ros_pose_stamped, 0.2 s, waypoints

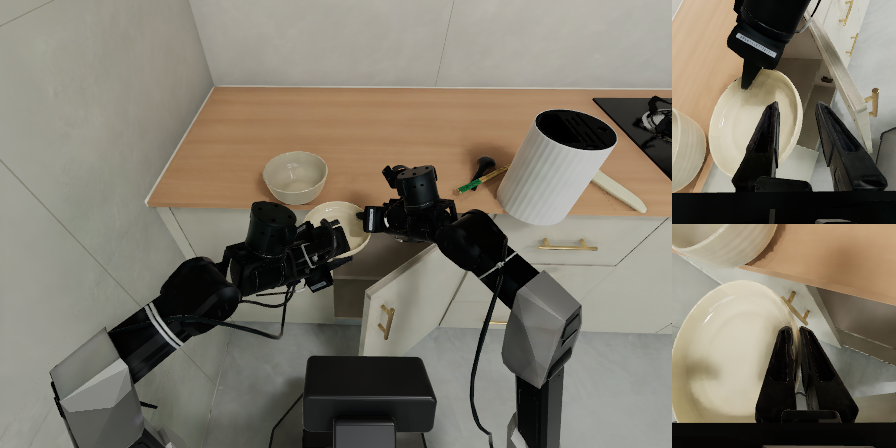R 410 -30 247, 62 59 -52, 40 -80 -44, 9. L 287 13 292, 55 -70 -45, -82 -34 -47, 32. Camera -64 20 753, 66 1 -75, 0 -100 -1
right_pose: {position: {x: 0.4098, y: -0.0303, z: 0.2470}, orientation: {x: -0.866, y: -0.098, z: -0.391, w: 0.297}}
right_gripper: {position: 0.0095}
left_pose: {position: {x: 0.2868, y: 0.0132, z: 0.2919}, orientation: {x: 0.634, y: -0.568, z: 0.517, w: 0.092}}
left_gripper: {position: 0.0317}

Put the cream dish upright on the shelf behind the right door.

right_pose: {position: {x: 0.4098, y: -0.0303, z: 0.2471}, orientation: {x: -0.866, y: -0.098, z: -0.391, w: 0.297}}
right_gripper: {position: 0.0000}
left_pose: {position: {x: 0.2953, y: 0.0047, z: 0.2789}, orientation: {x: 0.628, y: -0.573, z: 0.519, w: 0.089}}
left_gripper: {position: 0.0316}
